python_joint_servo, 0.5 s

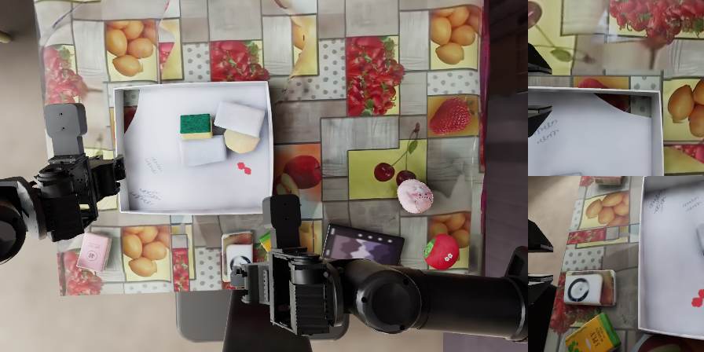R joints -9 -39 82 -131 -116 8 -70, 46 38 157, -20 40 -90, -4 -92 -40, 22. L joints 6 71 -45 -120 103 25 51, 228 291 83, 18 0 -98, 5 -100 1, 30. Camera 296 18 875, -11 -1 -99, 1 -100 1
right.servo_j([-0.151, -0.683, 1.424, -2.288, -2.020, 0.145, -1.226])
right.gripper.move(0.022)
left.servo_j([0.113, 1.241, -0.792, -2.088, 1.795, 0.442, 0.888])
left.gripper.move(0.030)

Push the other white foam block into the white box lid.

right.gripper.move(0.021)
left.servo_j([0.145, 1.358, -0.758, -2.224, 1.872, 0.395, 0.924])
